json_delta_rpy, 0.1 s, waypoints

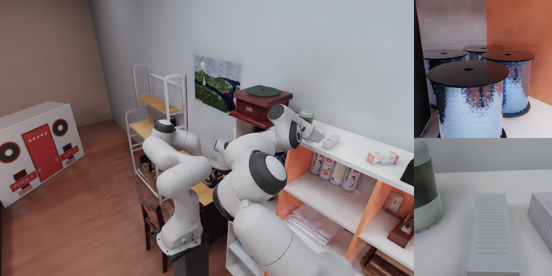R 546 117 352, 82 -6 -57, -8 -100 0, 55. L 591 397 76, 76 -58 -30, -61 -79 -1, 78. Camera -411 -365 842, 54 70 -47, 79 -61 0

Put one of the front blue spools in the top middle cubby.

{"right": {"position": {"x": -71.9, "y": -73.5, "z": 2.3}, "rotation": {"roll": -0.3, "pitch": 1.2, "yaw": -0.6}}, "left": {"position": {"x": -11.9, "y": 20.8, "z": -6.4}, "rotation": {"roll": 1.8, "pitch": 3.5, "yaw": 2.7}}}
